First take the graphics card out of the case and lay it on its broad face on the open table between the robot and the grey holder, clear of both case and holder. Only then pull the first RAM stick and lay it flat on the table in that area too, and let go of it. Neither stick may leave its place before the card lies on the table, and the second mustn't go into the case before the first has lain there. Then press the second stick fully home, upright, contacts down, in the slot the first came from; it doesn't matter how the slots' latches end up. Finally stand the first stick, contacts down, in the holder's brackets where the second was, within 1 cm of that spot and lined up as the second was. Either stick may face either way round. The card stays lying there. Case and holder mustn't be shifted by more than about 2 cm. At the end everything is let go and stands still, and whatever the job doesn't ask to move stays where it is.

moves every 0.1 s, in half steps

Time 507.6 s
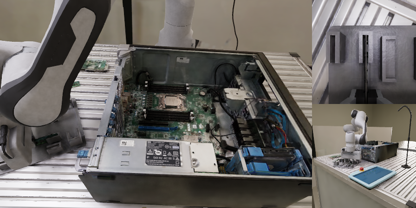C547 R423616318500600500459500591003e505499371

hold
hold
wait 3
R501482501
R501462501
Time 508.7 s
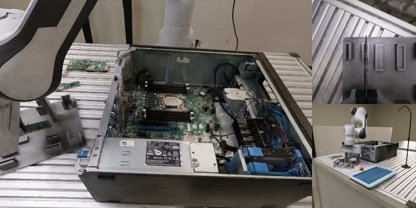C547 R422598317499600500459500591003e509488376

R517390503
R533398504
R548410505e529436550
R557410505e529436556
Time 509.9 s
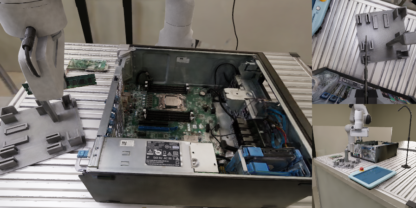C547 R458566324500600500472500596003e524459405

R538498515
R536496515500506500497
R546496519500510500497
R575496523500510500497
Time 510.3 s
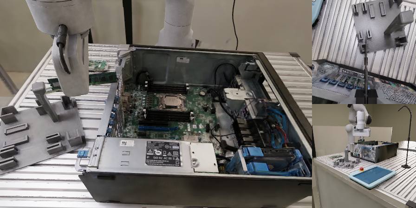C547 R469566327500600500477500597003e524456413

R541496515499506501497
R533498515499506501497
R547498518500510500497
R575498523500512500497
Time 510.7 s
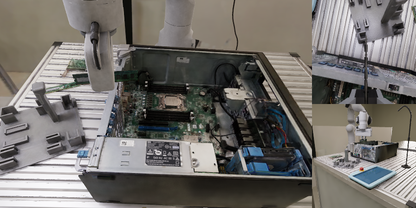C547 R480566330500600500483500599003e520453422

R541496515500508500497
R533498515500506500497
R548498513500510500497
R574498521500510500497
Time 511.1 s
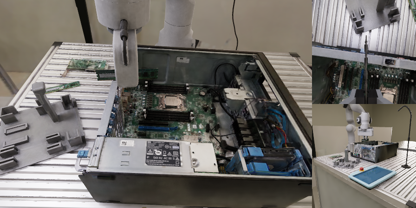C547 R491566333500600500489500599003e516452430

R541498515500506500497
R533500515500508500497
R547502515500512500497
R570502520499510501497
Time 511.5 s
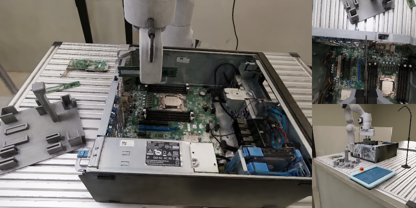C547 R502566336500600500496500600003e515452435

R560514519499510501497
R551528519500512500497e518498498
R536526512500510500497e520498491
R526540505
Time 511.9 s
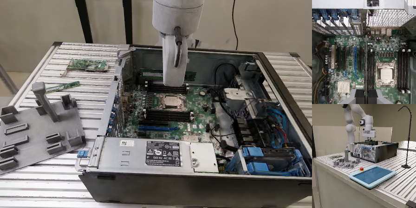C547 R512572340499600500503500600003e517452435

R514554503
R516556504
R510556498
R504556496
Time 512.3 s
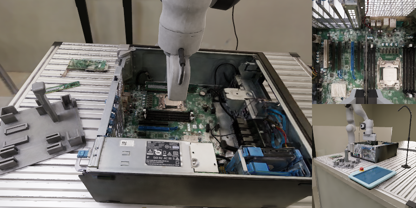C547 R515583341499600500503500600003e523453425

R500572497
R503546497
R504536496
R501532496
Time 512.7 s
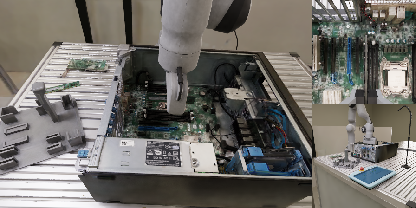C547 R516593341500600500503500600003e531456414

R499548496
R503542494
R503526494
R497514497
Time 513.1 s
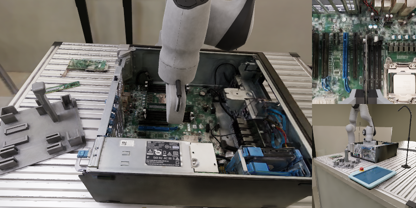C547 R516601341499600500503500600003e536459406

R497514497
R501514496
R501516496
R497514497
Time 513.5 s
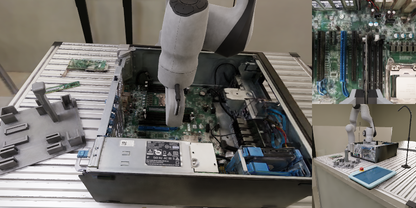C547 R516604341499600500503500600003e537461403

R499514496
R499514496
R499510496
R499502496
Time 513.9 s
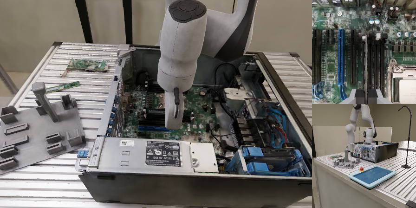C547 R516606341499600500503500600003e538462400

R499498496
hold
hold
hold
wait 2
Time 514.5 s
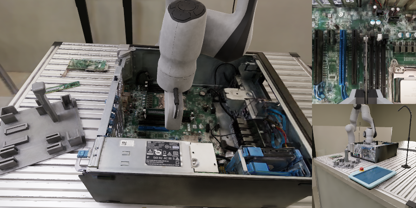C547 R516606340499600500503500600003e538462400

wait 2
R500502500
R500506500
R500512500
R500516500
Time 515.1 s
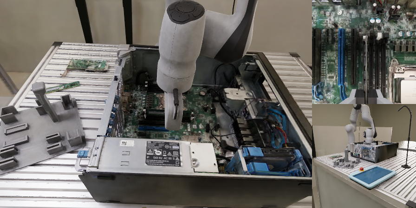C547 R516607340500600500503500600003e537463399

R499514499
R499512499
R499512499
R499512499
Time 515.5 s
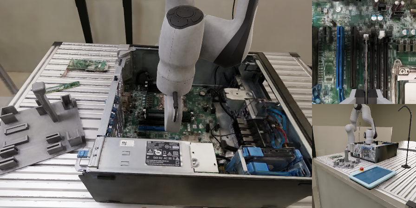C547 R516609340500600500503500600003e538464397

R499514501
R499516501
R500514500
R500500500
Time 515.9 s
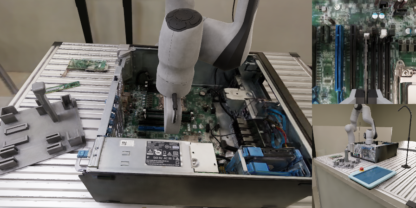C547 R516610340500600499503501600003e537465396

R500500500500500500497
hold
hold
hold
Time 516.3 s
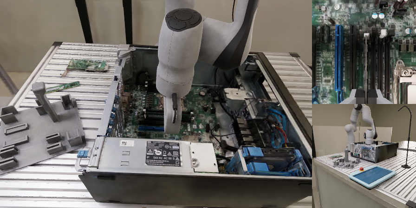C547 R516610340501600500503500600003e537465396

hold
R500500500500500500514
R500500500500500500510
R500500500500500500509
hold
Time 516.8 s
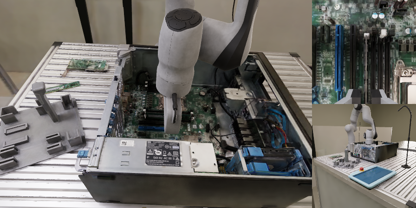C547 R516610340501600499503501600010e537465396

hold
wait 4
R500482500
R500462500
R500468508
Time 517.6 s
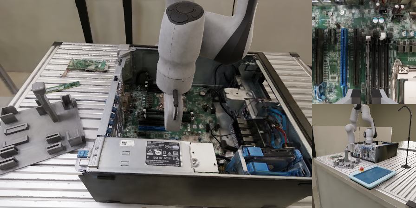C547 R516606340501600499503501600011e537463399

R500488517
R498506520
R500502514
R502504507
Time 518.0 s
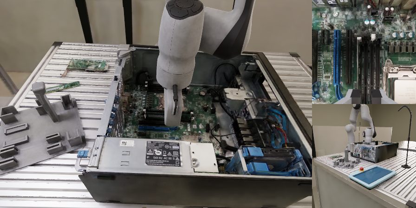C547 R516606343500600500503500600011e536462401

R501506501
R500506500
R499504499
hold
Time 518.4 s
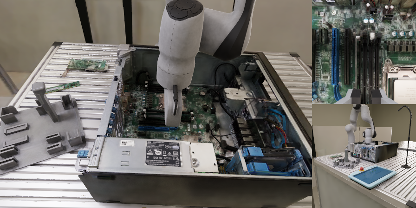C547 R516607343500600499503500600011e537462401

hold
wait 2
R499500501
R500504503
R500506503
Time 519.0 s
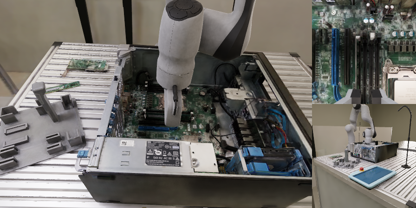C547 R516607343501600499503501600011e536462401

R500508503
R500514503
R500518503
R500522503
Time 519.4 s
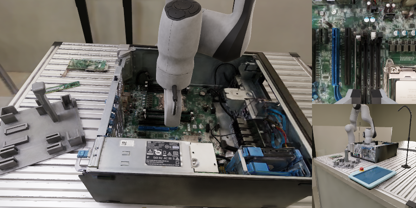C547 R516607343501600498503502600011e536462400

R499522504
R500518506504498504500
R500514506506498503500
R500512506506500503500
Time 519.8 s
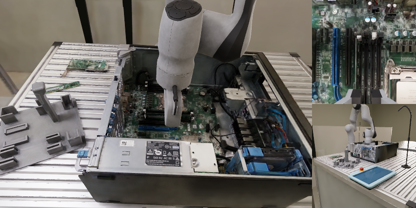C547 R516607343501600498503502600011e536462400

R500512506
R500514506
R500516506
R500500500500500500500
hold
R500498500
R500498503
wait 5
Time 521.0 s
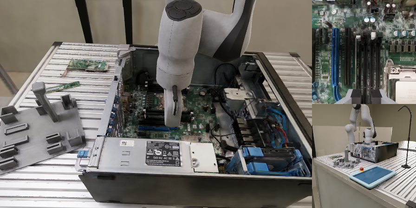C547 R516607343501600498503502600011e536462400

hold
R500500500
R500504500
R501508501
R500512503
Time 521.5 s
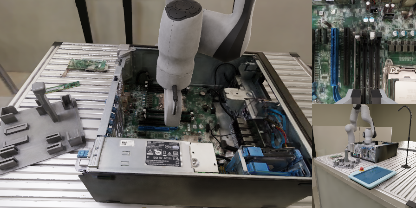C547 R516607343501600498503502600011e536462400

R500514503
R500514503
R500512503
R500512503
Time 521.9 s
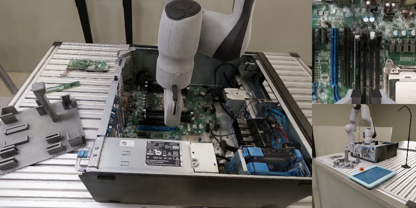C547 R516608343501600497503503600011e536462400

R500510503
R500508503
R500508503
R500500500500500500500
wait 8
R500504500
R500508500
R500512500
R500514500
R500510503
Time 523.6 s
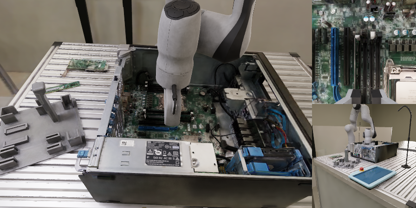C547 R516608343502600496503504600011e535462400

R500506506
R500502506
R500500506
R500502506
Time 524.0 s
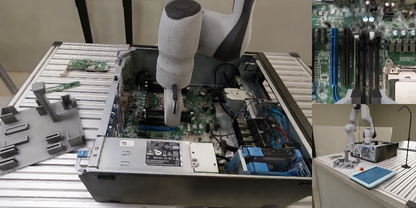C547 R516608343501600497503503600011e536462400

R500502503
R500506503
R500508503
R500510503
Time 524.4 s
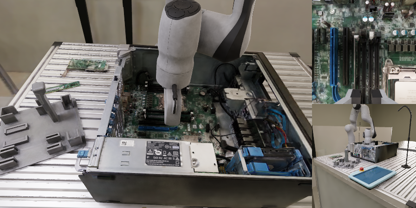C547 R516608343501600497503503600011e535462400

R500500500
hold
R500498500
hold
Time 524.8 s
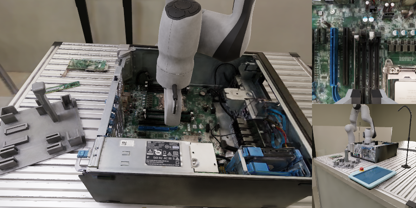C547 R516608343501600497503503600011e536462400

hold
hold
hold
hold
R500472500
